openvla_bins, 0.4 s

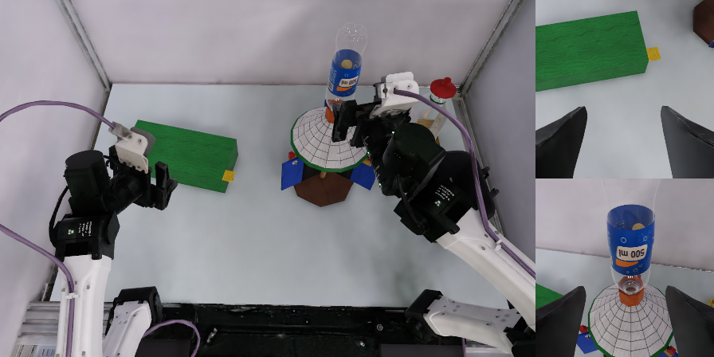R 164 -135 733, -19 -86 48, 98 -16 11, 77. L -227 -8 834, 37 -50 78, 91 35 -21, 66. Camera 983, -1 -51 -86

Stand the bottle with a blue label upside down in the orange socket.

128 128 128 128 128 128 219 128 128 128 128 128 128 185
